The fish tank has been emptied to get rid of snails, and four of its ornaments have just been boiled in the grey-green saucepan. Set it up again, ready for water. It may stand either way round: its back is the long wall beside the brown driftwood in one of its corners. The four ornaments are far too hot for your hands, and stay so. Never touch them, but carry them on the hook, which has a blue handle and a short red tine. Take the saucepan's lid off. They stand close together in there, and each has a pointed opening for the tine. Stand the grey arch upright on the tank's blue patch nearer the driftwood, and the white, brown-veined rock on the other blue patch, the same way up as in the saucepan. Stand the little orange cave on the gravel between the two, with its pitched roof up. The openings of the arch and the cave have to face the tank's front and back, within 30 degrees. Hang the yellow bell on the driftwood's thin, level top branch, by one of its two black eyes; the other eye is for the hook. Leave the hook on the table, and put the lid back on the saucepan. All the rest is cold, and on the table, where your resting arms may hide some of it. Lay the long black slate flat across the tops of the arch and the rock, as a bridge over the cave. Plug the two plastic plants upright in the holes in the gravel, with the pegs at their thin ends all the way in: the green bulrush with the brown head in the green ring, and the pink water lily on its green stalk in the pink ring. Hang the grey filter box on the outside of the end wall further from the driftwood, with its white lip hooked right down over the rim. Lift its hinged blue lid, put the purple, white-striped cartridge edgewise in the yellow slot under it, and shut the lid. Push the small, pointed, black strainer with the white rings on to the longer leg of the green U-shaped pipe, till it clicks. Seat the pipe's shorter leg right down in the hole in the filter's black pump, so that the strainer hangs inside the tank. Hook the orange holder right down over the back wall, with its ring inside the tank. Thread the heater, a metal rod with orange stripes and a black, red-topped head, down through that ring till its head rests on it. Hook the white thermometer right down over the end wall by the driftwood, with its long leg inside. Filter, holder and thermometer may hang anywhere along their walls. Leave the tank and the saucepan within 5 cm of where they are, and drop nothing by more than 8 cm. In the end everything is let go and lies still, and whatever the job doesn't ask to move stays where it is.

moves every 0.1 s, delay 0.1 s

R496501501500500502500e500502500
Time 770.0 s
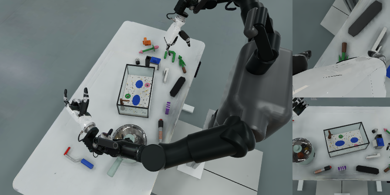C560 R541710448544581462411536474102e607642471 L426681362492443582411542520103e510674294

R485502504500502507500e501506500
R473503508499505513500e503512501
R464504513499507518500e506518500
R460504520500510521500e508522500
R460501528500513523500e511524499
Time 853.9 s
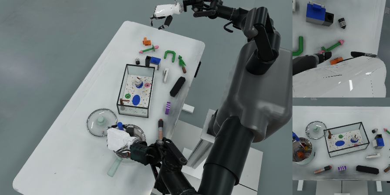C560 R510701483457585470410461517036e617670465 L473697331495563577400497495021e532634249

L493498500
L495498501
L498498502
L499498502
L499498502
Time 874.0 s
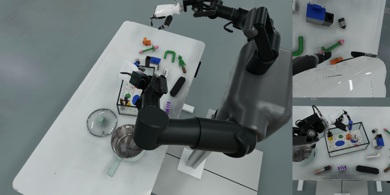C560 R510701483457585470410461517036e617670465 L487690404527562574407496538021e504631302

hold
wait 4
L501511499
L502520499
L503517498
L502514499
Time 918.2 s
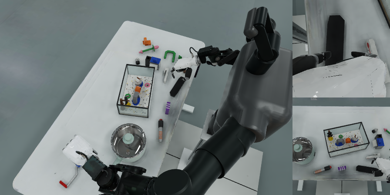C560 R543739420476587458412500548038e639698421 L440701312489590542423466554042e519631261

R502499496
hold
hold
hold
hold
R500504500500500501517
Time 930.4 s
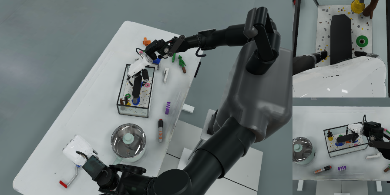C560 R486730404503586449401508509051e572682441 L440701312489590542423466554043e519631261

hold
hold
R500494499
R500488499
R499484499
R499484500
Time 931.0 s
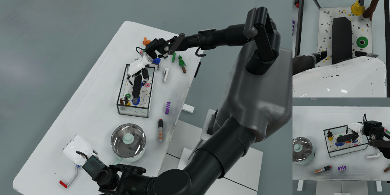C560 R486727403503586448401509509051e572682441 L440701312489590542423466554043e519631261

R499489501
R499489501
R500486501e497490507
R499484501e497488509
R497482504
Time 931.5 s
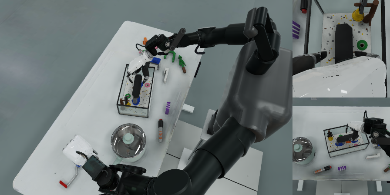C560 R486721403504585448401510509051e571679442 L440701312489590542423466554043e519631261

R498488502
R499495501
hold
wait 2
R502499504499500501500e504501503
R507500514497502501500e512504510
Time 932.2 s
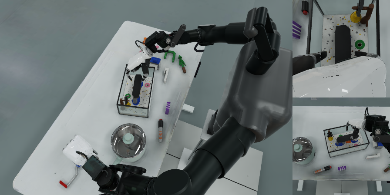C560 R486717403503585448401509509051e571677444 L440701312489590542423466554043e519631261

R515503529496505501500e524507518
R523504542495507501500e536508526
R532503552495508501500e547507530
R542502558497508501500e557503532
R551501558500507501500e564496531
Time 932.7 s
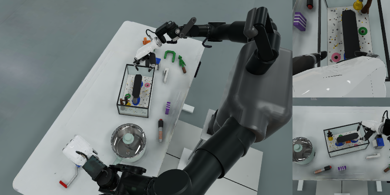C560 R496715420494581441402505517051e586679453 L440701312489590542423466554043e519631261

R557498554504505501500e567488527
R560495545507502500500e566479523
R561495532508499498500e561471518
R558495521509497496500e553467513
R553497511509495495500e543466508
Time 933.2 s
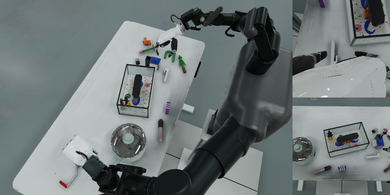C560 R523709439489585448402500520051e616672464 L440701312489590542423466554043e519631261

R545498503508493495500e533468505
R535500499506494495500e522473503
R522502499504497496500e512483501
R510502500502499498500e505493501
R503501500
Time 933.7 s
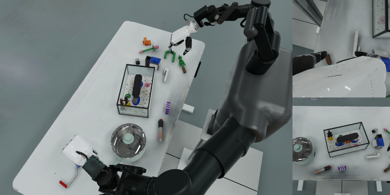C560 R540708440499590456401505512051e629659466 L440701312489590542423466554043e519631261

hold
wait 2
R499504501e499502500
R496511505503501500500e496506500
R492521509506501500500e491511500
R488527510509500500500e487515499
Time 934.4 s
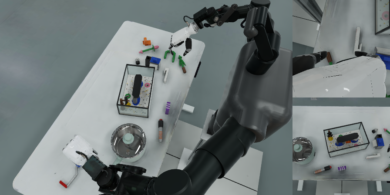C560 R540712442500592460401506513051e629660466 L440701312489590542423466554043e519631261

R485531508511499501500e483518498
R482532505512497502500e480519498
R482532501513495502500e478519497
R481529497514493503500e477518496
R480524492513491503500e477515496
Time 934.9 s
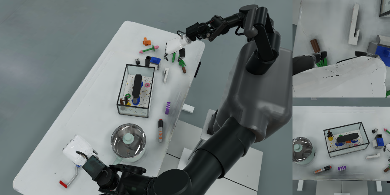C560 R534730446503598483400504508051e620668465 L440701312489590542423466554043e519631261

R482518491512490504500e479512496
R484511492509492504500e483509496
R490506493505495502500e489506497
R493501496502498501500e494503499
R497500499
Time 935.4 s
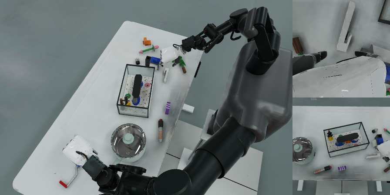C560 R528737443500600500400500495052e613673464 L440701312489590542423466554043e519631261

hold
hold
hold
R500504499500500500485
R499508499500500500485
R499509499500500500495
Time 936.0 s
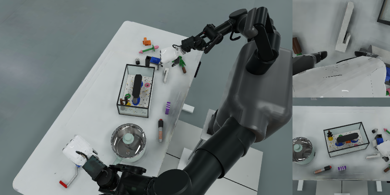C560 R528738443500600500400500495047e612674464 L440701312489590542423466554043e519631261

R501509499
R501507499e505509495
R501506499e505509495
R503509497
R502508498
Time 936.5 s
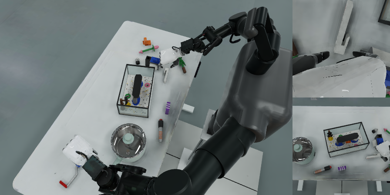C560 R527741443500600500400500495043e613676462 L440701312489590542423466554043e519631261

R501506499
R501506499
R501505499
R501505499
R501503499
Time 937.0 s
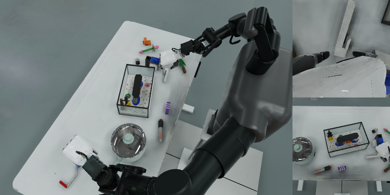C560 R528744443500600500400500495043e613677461 L440701312489590542423466554043e519631261

R501503499
R500504499
R501504499
R501503499
R501504499
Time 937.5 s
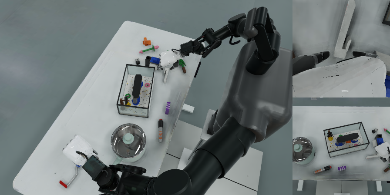C560 R528745443500600500400500496043e612678461 L440701312489590542423466554043e519631261

R501504499
R501503499
R500503499
R500503499
R501503499
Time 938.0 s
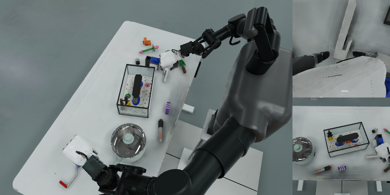C560 R528746443500600500400500496043e612678461 L440701312489590542423466554043e519631261

R501503499
R501504499
R500503499
R501502499500500500461
R501501499500500500461
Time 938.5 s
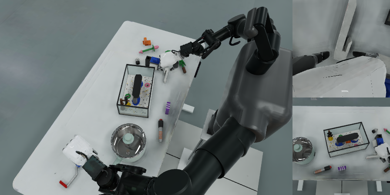C560 R528747443500600500400500496033e612679461 L440701312489590542423466554043e519631261

R501501499500500500483
R501501499500500500483
R501501499500500500483
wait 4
R500500499499500500490e500499501
R500498498497500499490e499497502
R501495497495501498490e498494504
R501492495493502498490e497490506
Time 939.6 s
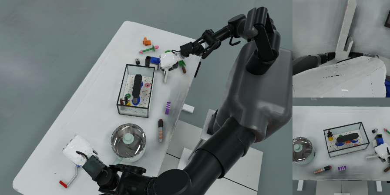C560 R528747441501600497400501496023e612678461 L440701312489590542423466554043e519631261

R499487495491503498490e496487508
R497482495490504498490e496485508
R497479493488504498490e496484509
R498477491487504498490e496482509
R498474490487505498490e497480509
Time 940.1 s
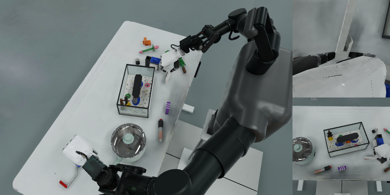C560 R530742435507597475400507501023e611672464 L440701312489590542423466554043e519631261

R498472488487505497490e497480509
R498471488487504498490e498479508
R499470488487504498490e499479507
R500469488487505497490e500480506
R500470489488504498490e501481505
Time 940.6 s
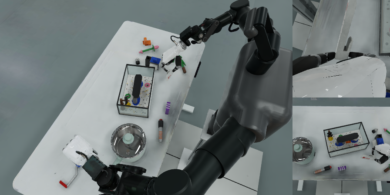C560 R532729426510585449401516507023e610663468 L440701312489590542423466554043e519631261

R500472490489504498490e501483504
R499475491490504498490e501485503
R499479493493503499490e501488503
R498483496495502500490e502490502
R498489499e501494501
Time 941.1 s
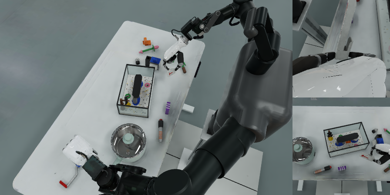C560 R533718420511573433403522509023e611656470 L440701312489590542423466554043e519631261

R497493501e501497501
R497496501
R497497501
R498497501
R498497501
R498497502
R498498501
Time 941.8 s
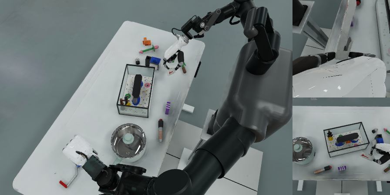C560 R533717420510572432403522509023e611655470 L440701312489590542423466554043e519631261

R498499501
R499499500
R500499499499500500490e500500500
R500499495497501499490e500502500
R500499490494501498490e499504499
